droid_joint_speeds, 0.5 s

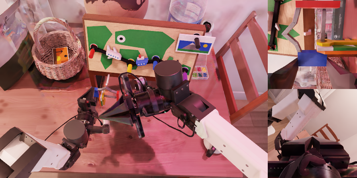R joints 37 90 80 -13 -66 109, 226 60 347, -25 96 -15, 61 28 74, 0. L joints -33 106 30 76 -23 90, 405 126 146, 99 -17 -2, -2 1 -100, 48. Camera 0 4 849, 52 -3 -85, -1 -100 3

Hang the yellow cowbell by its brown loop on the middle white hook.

[0.00, 0.00, 0.00, 0.00, 0.00, 0.00, 1.00, 0.02, 0.02, 0.04, -0.02, 0.02, -0.01, 0.94]
